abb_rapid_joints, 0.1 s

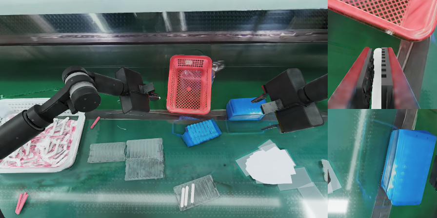R joints -60 50 71 -104 59 97 -76, 524 -358 126, 21 27 -94, 93 22 28, 80. L joints -119 -97 143 -81 -23 61 23, 614 -23 86, 33 -58 -74, -94 -28 -21, 6. Camera 229 -85 619, 53 4 -84, 2 -100 -4
T_ROB_R: MoveAbsJ [-60.4,50.2,70.7,-104.0,58.7,97.3,-76.3], vmax, fine, tool0;
T_ROB_R: g_MoveTo 80.0;
T_ROB_L: MoveAbsJ [-118.6,-96.8,142.9,-80.6,-22.7,61.0,22.7], vmax, fine, tool0;
T_ROB_L: g_MoveTo 6.4;

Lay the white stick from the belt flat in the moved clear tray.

T_ROB_R: MoveAbsJ [-60.9,50.5,70.3,-103.9,59.0,97.6,-76.1], vmax, fine, tool0;
T_ROB_L: MoveAbsJ [-115.7,-95.1,145.2,-88.1,-16.9,61.8,16.3], vmax, fine, tool0;
T_ROB_L: g_MoveTo 0.0;
